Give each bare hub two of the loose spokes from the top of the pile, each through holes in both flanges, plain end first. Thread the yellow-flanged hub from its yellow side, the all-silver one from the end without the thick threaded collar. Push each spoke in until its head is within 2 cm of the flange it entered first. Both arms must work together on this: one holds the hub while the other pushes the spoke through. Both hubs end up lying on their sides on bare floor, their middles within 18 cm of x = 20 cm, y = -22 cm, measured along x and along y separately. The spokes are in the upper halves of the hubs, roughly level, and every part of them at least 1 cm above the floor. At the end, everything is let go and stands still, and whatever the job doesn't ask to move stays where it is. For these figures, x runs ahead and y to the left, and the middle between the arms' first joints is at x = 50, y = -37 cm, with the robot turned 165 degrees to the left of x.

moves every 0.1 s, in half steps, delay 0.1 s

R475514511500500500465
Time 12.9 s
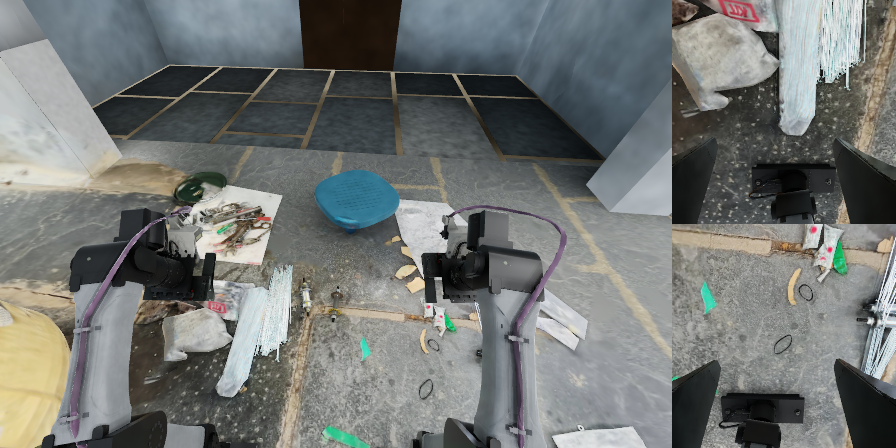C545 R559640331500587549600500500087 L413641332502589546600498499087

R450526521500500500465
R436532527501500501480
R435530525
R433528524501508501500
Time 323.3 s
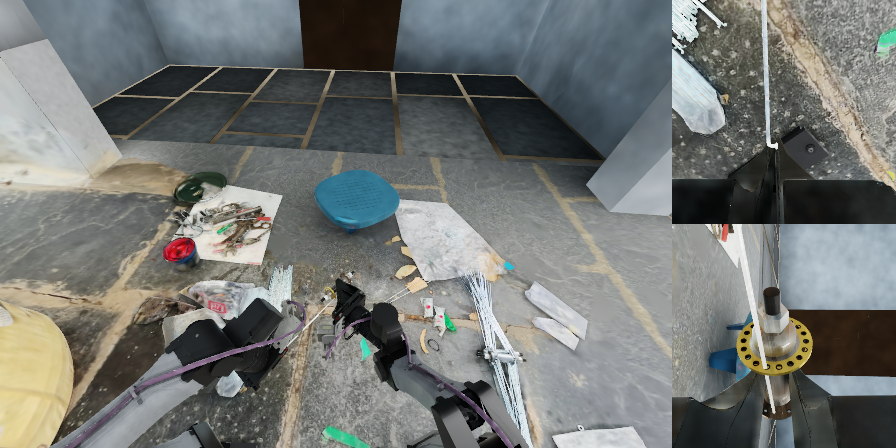C545 R495664353427505568498400505017 L455672299523595522575497434000

hold
L500500503500500500514
L503500506501500501506
L510498516504500499500
L518496524506500497500
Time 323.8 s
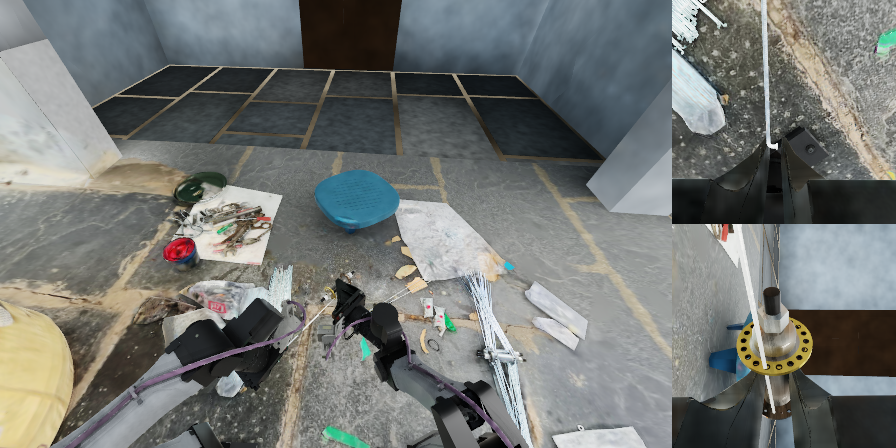C545 R495664353427505568498400505017 L456672299524594523575497434006

L527494533507500496500
L532492541509500494500
L544488552511500492500
L549484558516500490500
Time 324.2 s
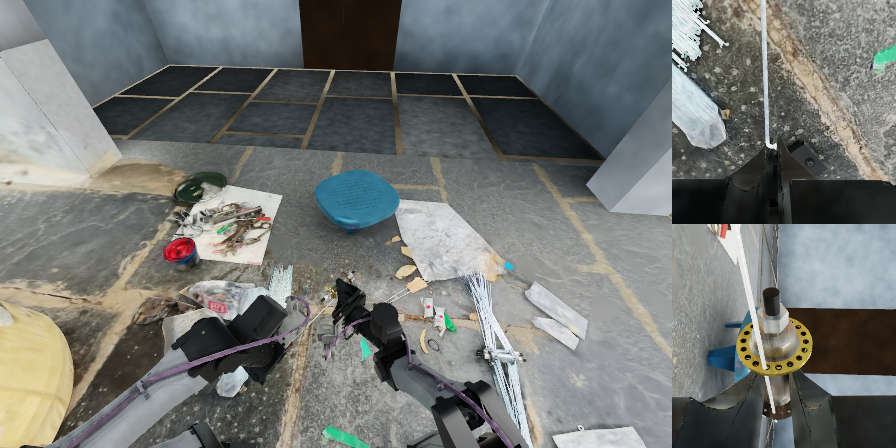C545 R496664354427505569497400504017 L459672303527593526575497434002

R497500497 L535482544511500494500
R497500497 L531480540511500494500
R497500497 L535480544513500493500
L537480545511500492500
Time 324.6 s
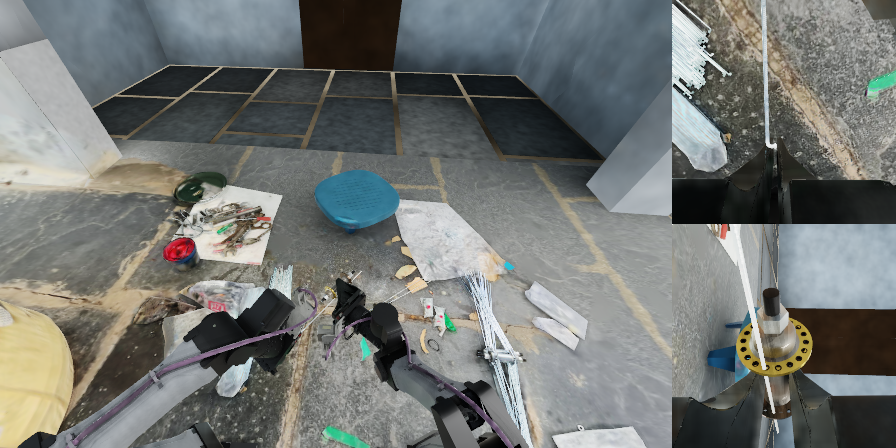C545 R495664353427505568498400505017 L465672309531590530575496434002

L524484533507500496500
L523482531510500496500
L521482530510498496500
L523482534510498496500
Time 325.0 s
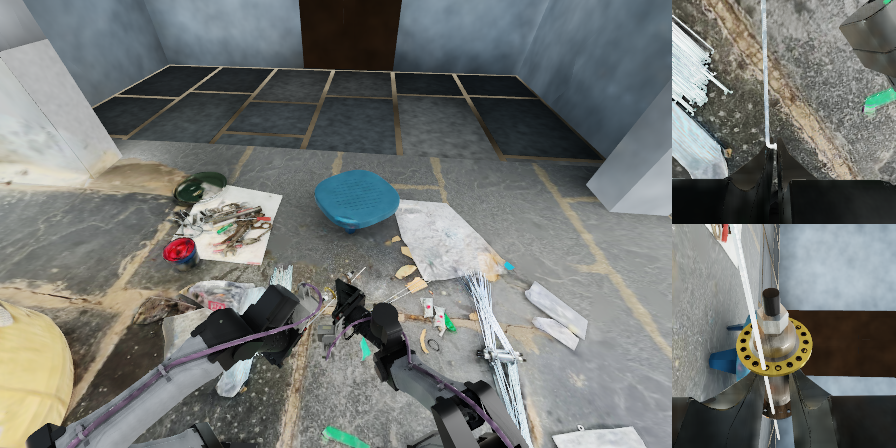C545 R495664353426505567498400505017 L468672313533588533575496434002

L520484528508500497500
L523484531508500497500
L520484528508500497500
L520482528508500497500
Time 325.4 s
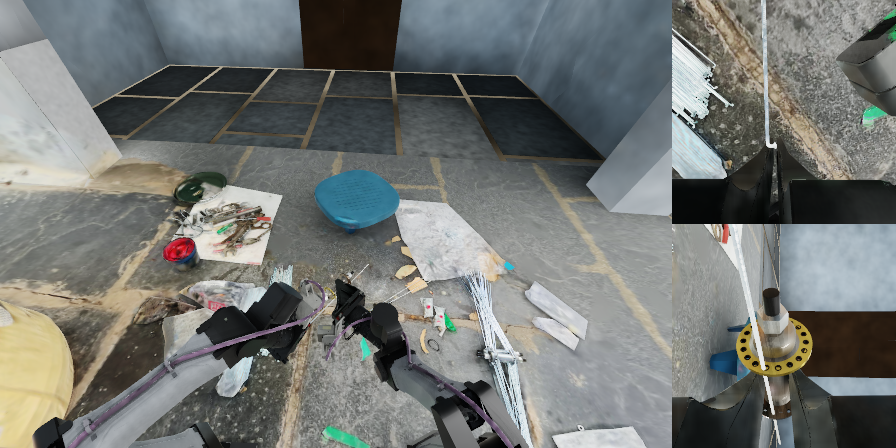C545 R495664353426505567498400506017 L470672315535587535575496434002

L515480524508500497500
L511482520507500499500
L510480518
L508482517
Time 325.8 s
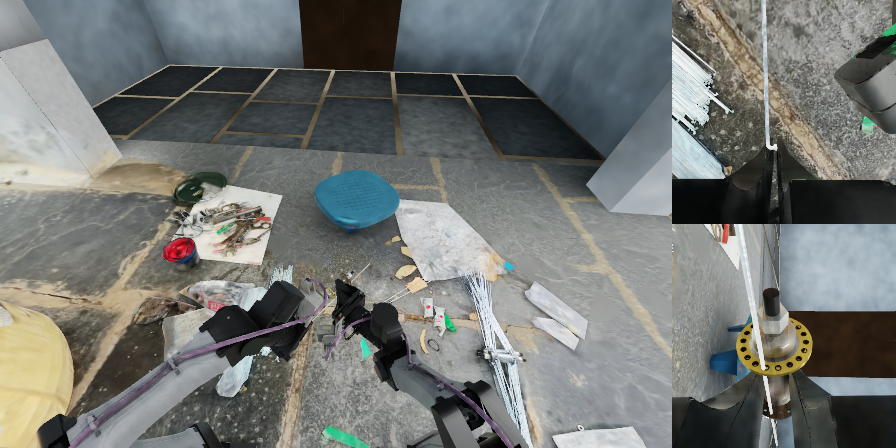C545 R495664353426505567498400506017 L471672316536587535575496434002

L508482517
L508482517
L508482517
L508482517
L506486514
L503492508
L500496506
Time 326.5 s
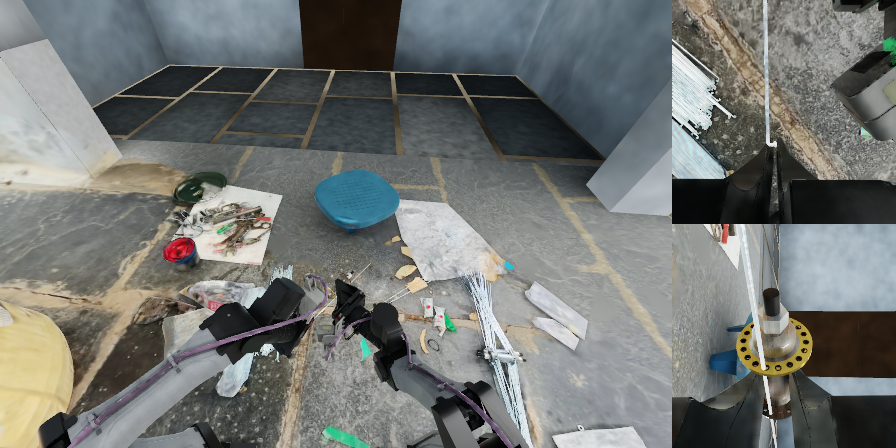C545 R495664353426505567498400505017 L472670318536585537575497434002

hold
hold
hold
L510498510
L518496521
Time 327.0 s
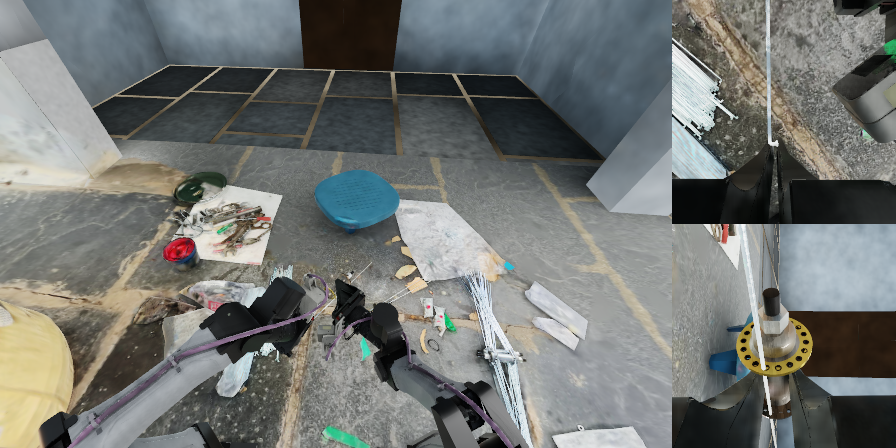C545 R495664353426505567498400505017 L472670318536585538575498434002

L532496535
L542496545
L544496547
L538498541
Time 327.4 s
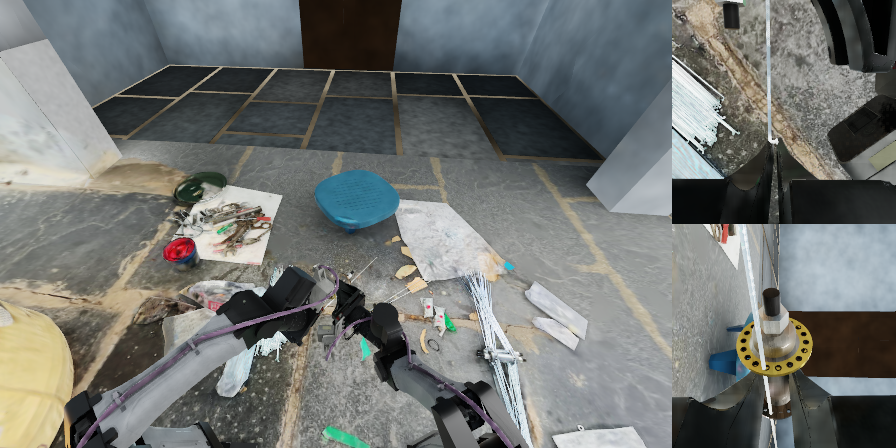C545 R495664353426505567498400505017 L478669325536585538575498434002

L531498534
L520498520
L516498516
L516498516
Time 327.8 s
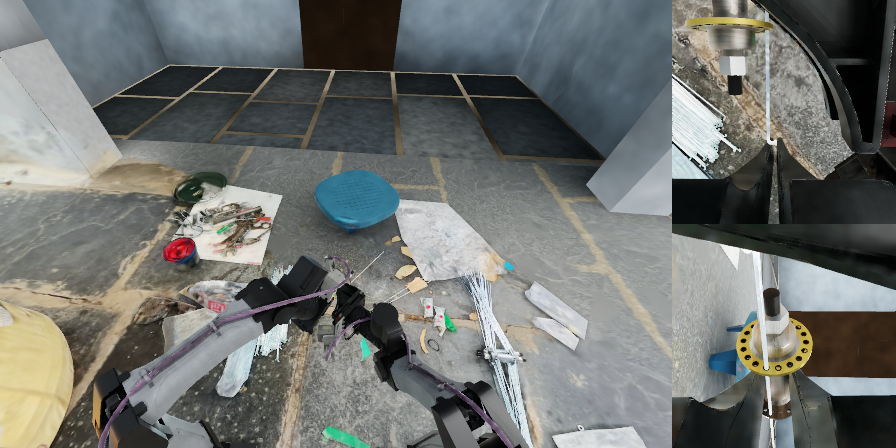C545 R495664353426505567498400505017 L483669330536585538575498434002

L516498516
L513502513
L511502511
L511502511
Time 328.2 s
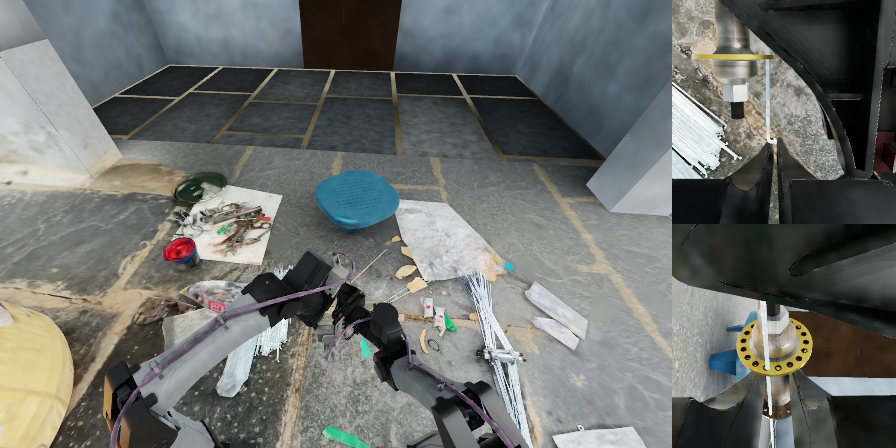C545 R495664353426505567498400505017 L486668333536585538575498434002

L511502511
L508504509
L503504503
hold
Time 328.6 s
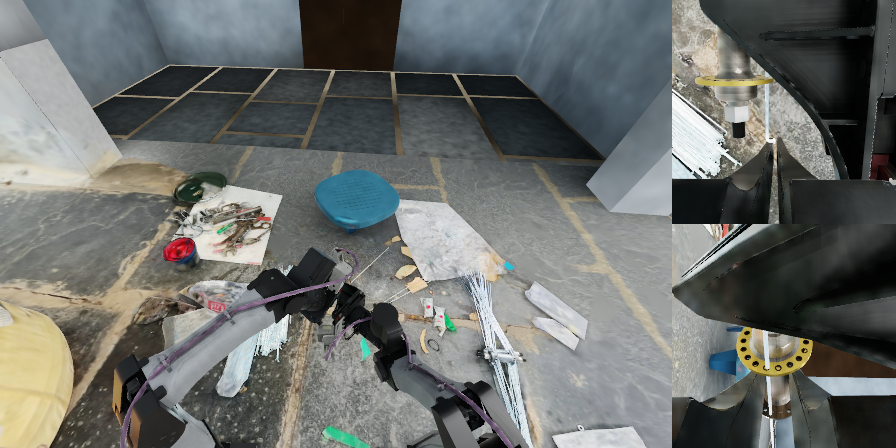C545 R495664353426505567498400505017 L488668335536585538575498434002

hold
hold
L506502506500498500500
L510502513504498499500
L514502517506498497500
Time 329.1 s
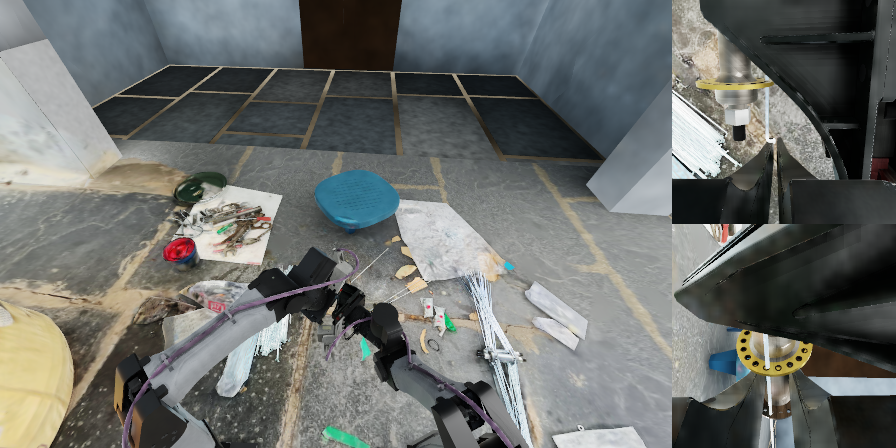C545 R495664353426505567498400505017 L488668336536585539575498434002

L514502517504500496500
L513504513504500496500
L514502511
L513502510504500496500
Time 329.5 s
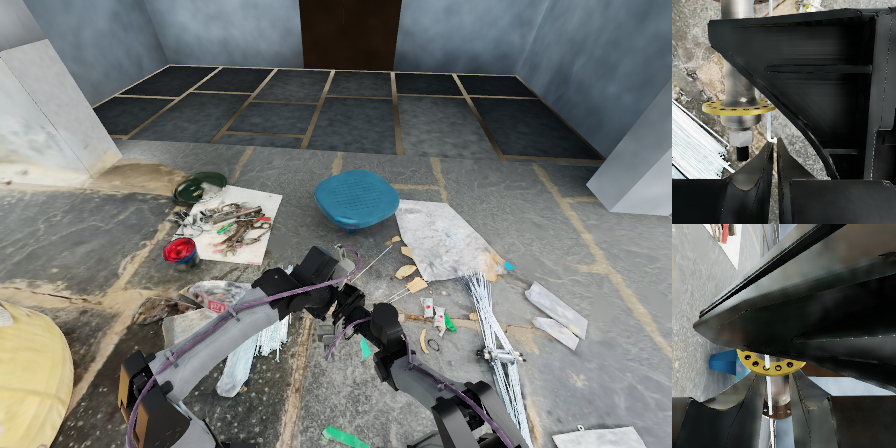C545 R495664353426505567498400505017 L490668339538582542575499434002

L514504511
L510504507503500497500
L506506503
L503504500
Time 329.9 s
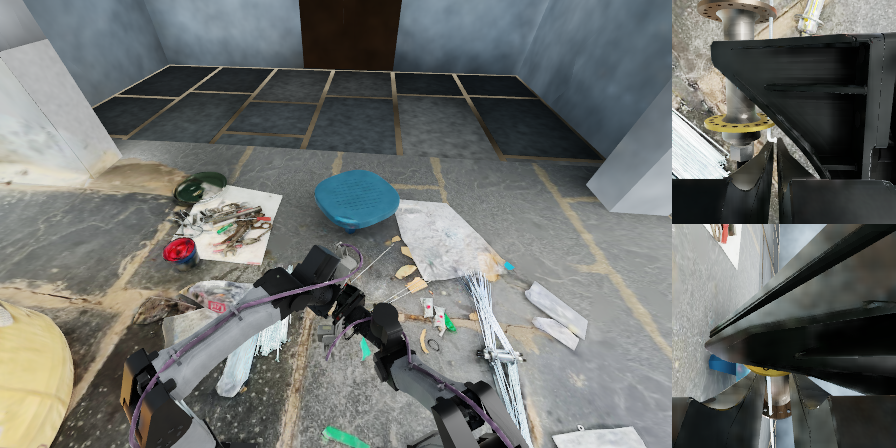C545 R495664353426505567498400505017 L492668340540581544575498434002

L501506499
L501506499
L501506499
L501506499
L501506499
L500506497
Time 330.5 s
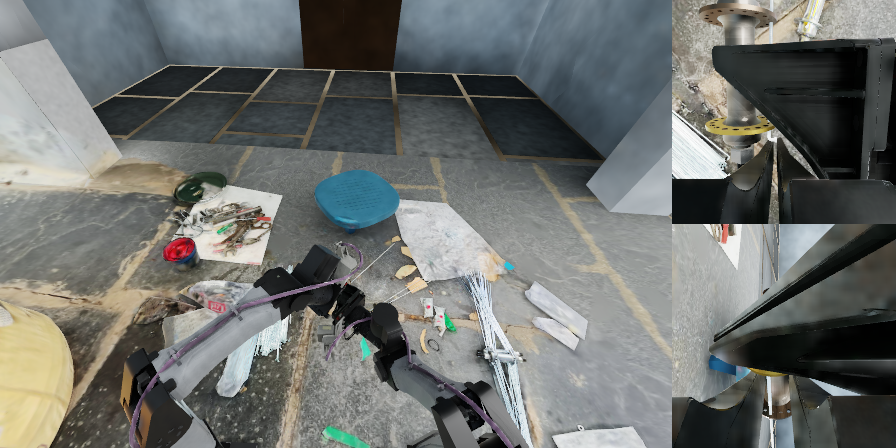C545 R495664353426505567498400505017 L492667341540580544575498434002

L500508497
L500508497
L497508497
L497508497
L499508496
L497508497
L497508497
L499508496
L499508496
L499508496
L497508497
L497508497
L497508497
L499508496
L499508496
L497508497
L497508497
L483494480497500500496
L468480465
L442452459
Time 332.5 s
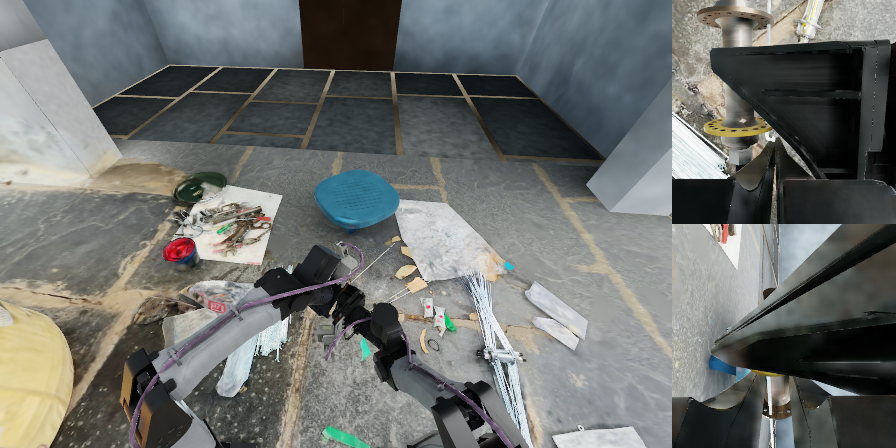C545 R495664353426505567498400505017 L492668340540581544575498434000

L424420463
L431444498504500496500
L443478537507498493500
L453514552504498493500
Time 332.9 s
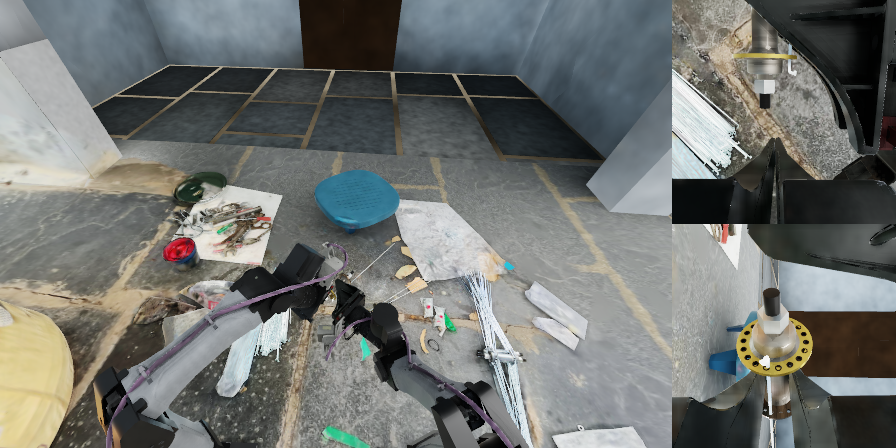C545 R495664353426505567498400505017 L482662336537582543576499435000

L467522532
L465540527492500500500
L465548535492498500500
L456564547490494501500
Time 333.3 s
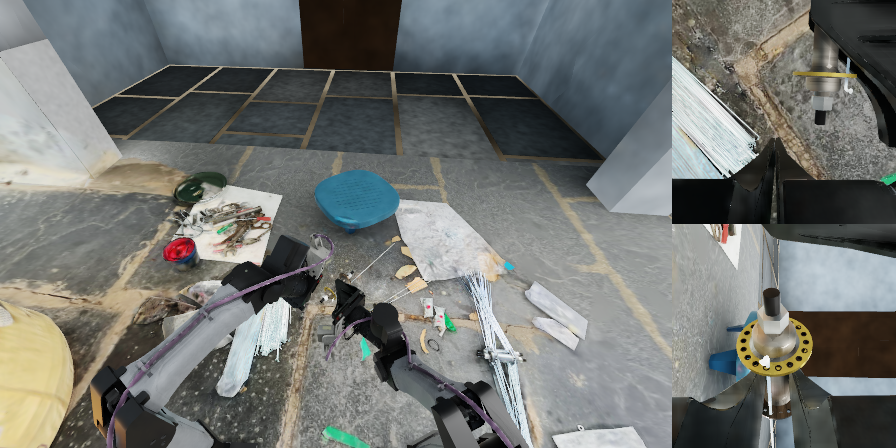C545 R495664353426505567498400505017 L477663345538580547578500437000

L466556528489496503500
L466554528487494501500
L465552535489490500500
L455564548487484501500
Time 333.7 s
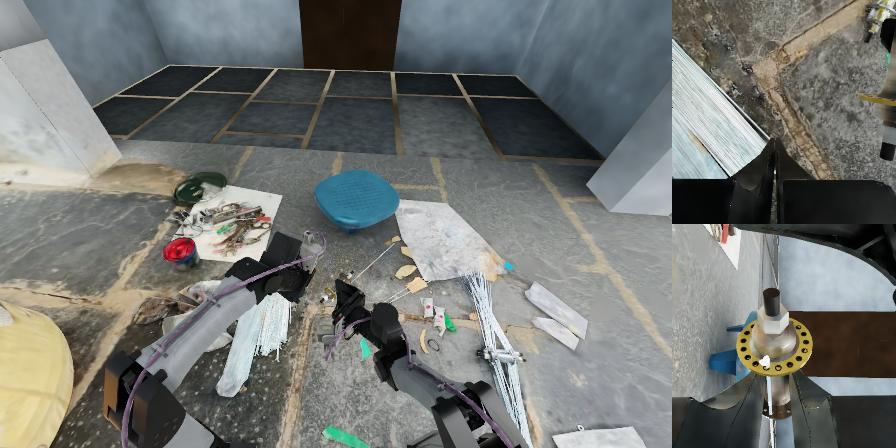C545 R495664353426505567498400505017 L471671352534581547581499442000

L465554530487488501500
L466554528487486501500
L463552537489480500500
L453560547484472501500
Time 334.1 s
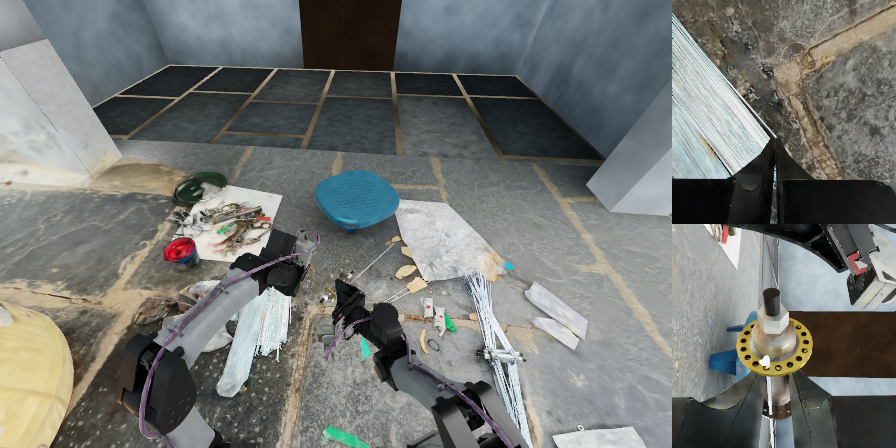C545 R495664353426505567498400505017 L466678359530584546585498448000

L450564552482464501500
L452554559484460501500
L460530554492464500500
L459528552493460501500
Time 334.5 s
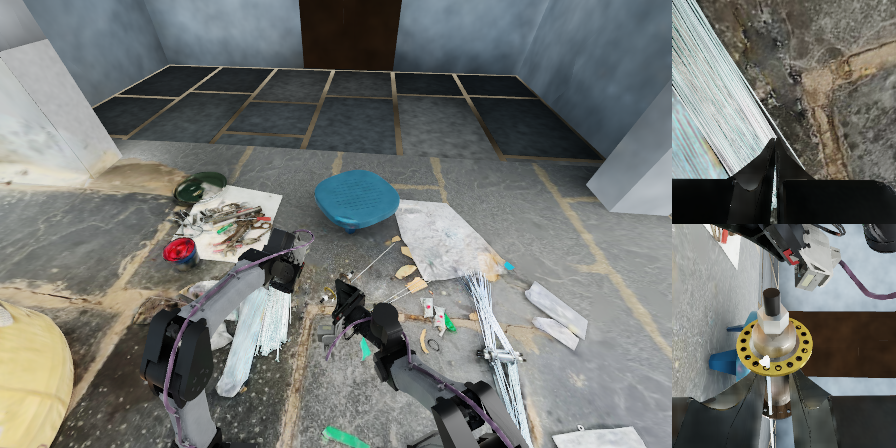C545 R495664353426505567498400505017 L460691366521589540592496461000

L457532554489454503500
L453542555486448506500
L450548555484444504500
L456548547487446504500
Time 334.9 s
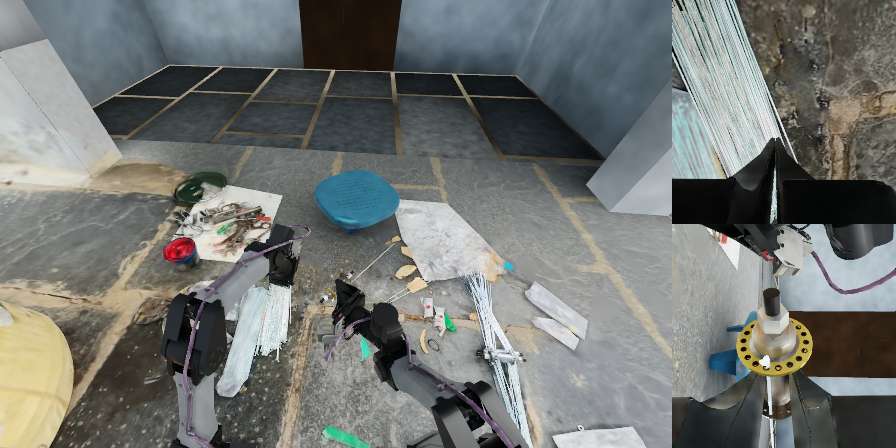C545 R495664353426505567498400505017 L455698374510592537598497481000

L462540541490452504500
L467534532493458504500
L474518523496468501500
L479516515499478501500
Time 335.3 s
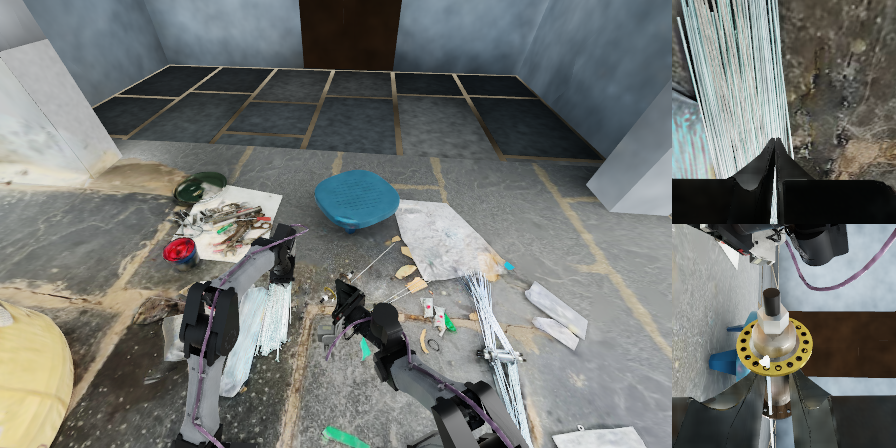C545 R495664353426505567498400505017 L451706379500595531600500501000

L483514511500486500500
L484518510503490500500
L486516508500492500500
L482520499497492500500
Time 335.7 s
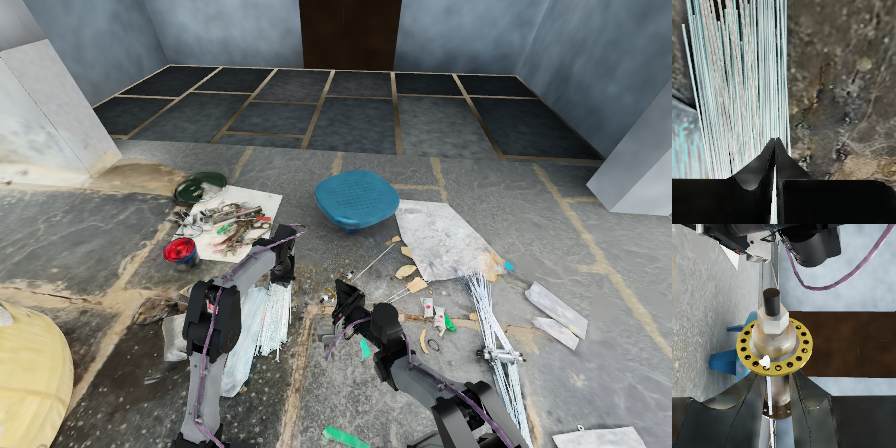C545 R495664353426505567498400505017 L451707381499594533600499505000

L482528493494492503500
L482532493493494501500
L480538489493494501500
L480540489493494501500
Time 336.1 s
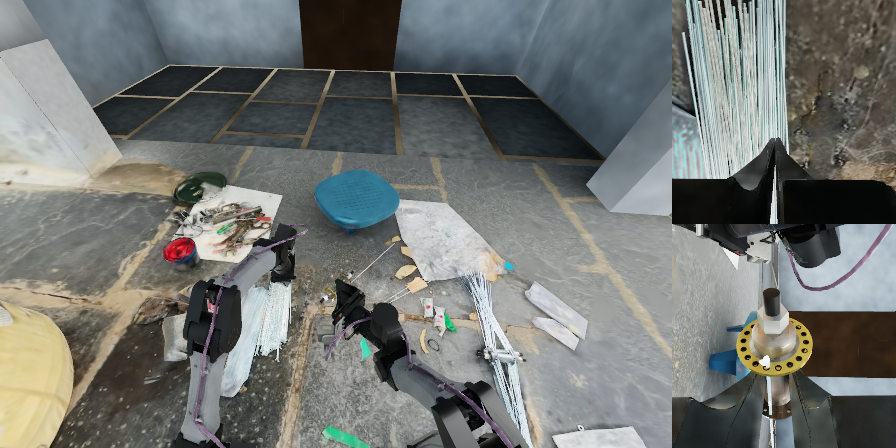C545 R495664353426505567498400505017 L451708382499594534600499506000

L480532486493494501500
L480524489493494501500
L480520489493494501500
L482520490493494501500
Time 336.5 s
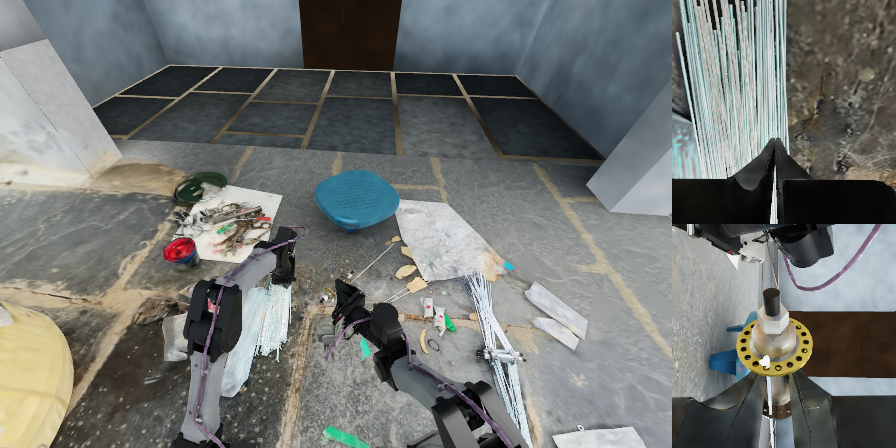C545 R495664353426505567498400505017 L451710381499594534600499506000

L482520490493494501500
L482520490493494501500
L482518490493494501500
L482518490493494501500
L483516491494494500500
L487514490496496501500
L487514490496496501500
